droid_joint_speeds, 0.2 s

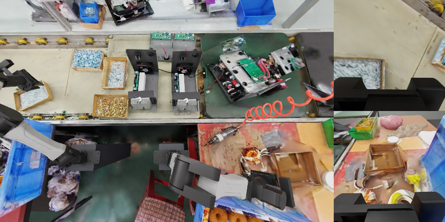R joints -107 91 52 4 -15 -9, -89 -667 163, 1 -84 -55, -100 0 -1, 37. L joints 39 134 110 -40 13 4, 422 556 90, 47 11 -87, 51 -85 16, 30. Camera 82 -227 853, 23 0 -97, -1 -100 0

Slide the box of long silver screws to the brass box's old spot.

[0.00, 0.00, 0.00, 0.00, 0.00, 0.00, 0.50, 0.00, 0.00, 0.00, 0.00, 0.00, 0.00, 0.57]
